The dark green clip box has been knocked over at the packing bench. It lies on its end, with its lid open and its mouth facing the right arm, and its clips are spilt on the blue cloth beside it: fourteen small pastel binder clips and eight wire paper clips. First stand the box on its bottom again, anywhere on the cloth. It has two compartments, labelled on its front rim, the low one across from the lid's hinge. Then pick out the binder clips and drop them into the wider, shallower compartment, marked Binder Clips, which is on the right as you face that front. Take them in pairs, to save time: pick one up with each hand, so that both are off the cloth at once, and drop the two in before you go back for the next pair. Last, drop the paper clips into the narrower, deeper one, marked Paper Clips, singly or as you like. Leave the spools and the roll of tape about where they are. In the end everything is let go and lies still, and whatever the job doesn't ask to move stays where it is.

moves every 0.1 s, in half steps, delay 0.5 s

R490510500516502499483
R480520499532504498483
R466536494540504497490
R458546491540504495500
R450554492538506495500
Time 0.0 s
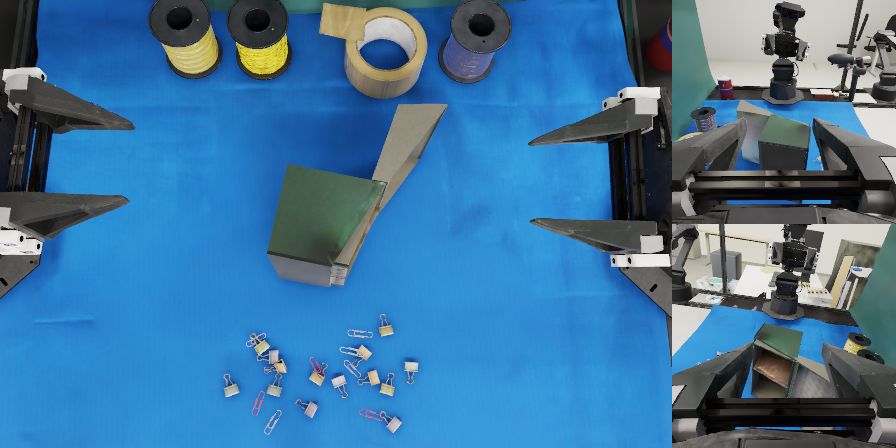C576 R545621289400502498498486599060 L460618291600499500500497400061

R444558492538506497500
R460542493526504499500
R460538493528502499500
R452544492532502498500
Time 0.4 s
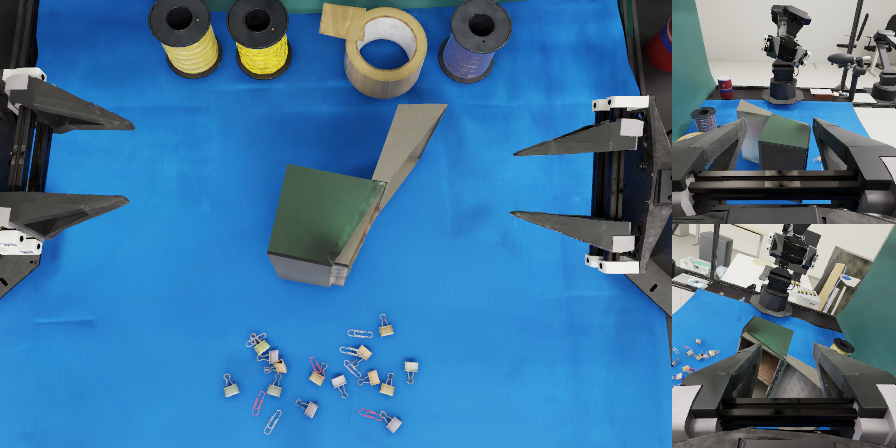C576 R541625289400504501499465594044 L460618291600499500500497400061

R458530491527502501500
R459522489529502503500
R460520491535502502500
R470510491525502502500
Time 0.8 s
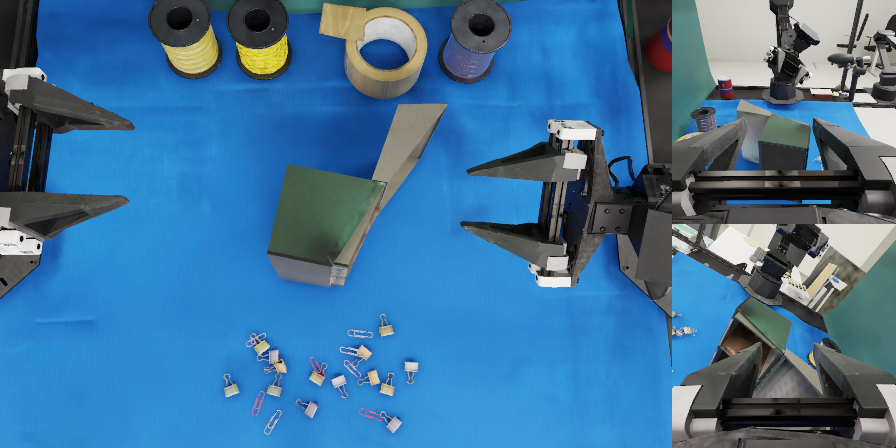C576 R532635288400507505501446584044 L460618291600499500500497400061

R476508492527502501500
R476506492535502502500
R481500493525502504500
R484500493527502503500
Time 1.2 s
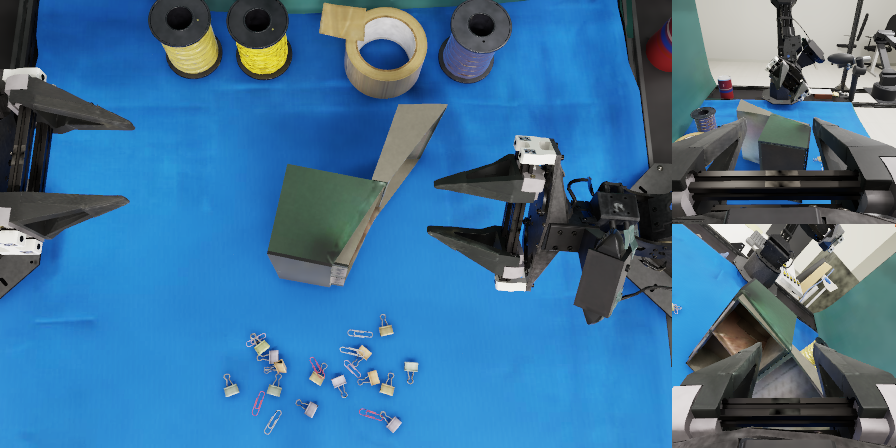C576 R526643287401508509501431572044 L460618291600499500500497400061

R483500493533502502500
R486496490525500502500
R486494492527502501500
R486498490533502502500
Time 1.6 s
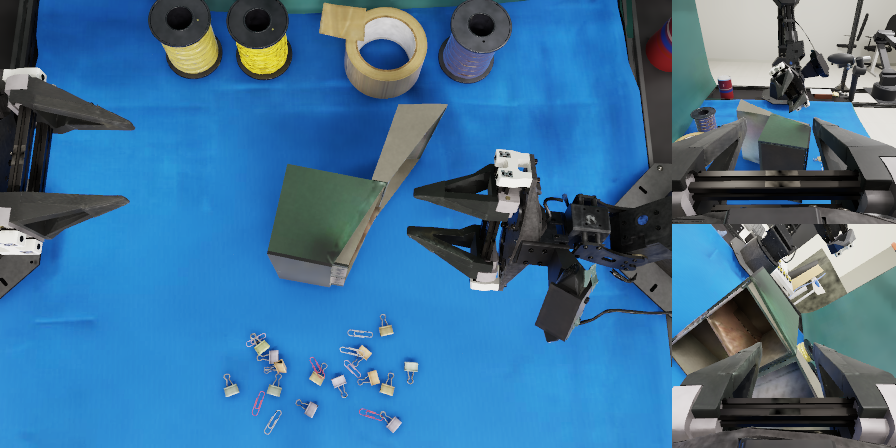C576 R522647287401508513501418557044 L460618291600499500500497400061

R488494492523500504500
R491494493525502504500
R489494494535502502500
R486494492541504501500
